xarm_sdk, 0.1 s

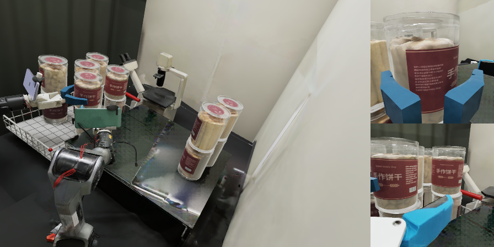R 388 14 277, 67 74 6, 74 -67 0, 120. L 393 131 294, 90 -42 13, -42 -90 -3, 120. Camera -252 -529 800, 84 21 -51, 39 -87 29
right.set_servo_cartesian([388.2, 14.0, 276.9, -2.8, -86.4, -129.4])
right.set_gripper_position(847)
left.set_servo_cartesian([393.2, 130.8, 294.0, -12.7, -82.4, 167.4])
left.set_gripper_position(847)

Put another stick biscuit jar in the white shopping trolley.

right.set_servo_cartesian([386.1, -18.6, 260.3, -89.2, -89.4, -47.3])
right.set_gripper_position(850)
left.set_servo_cartesian([383.9, 137.2, 311.1, -3.0, -80.5, 159.3])
left.set_gripper_position(850)
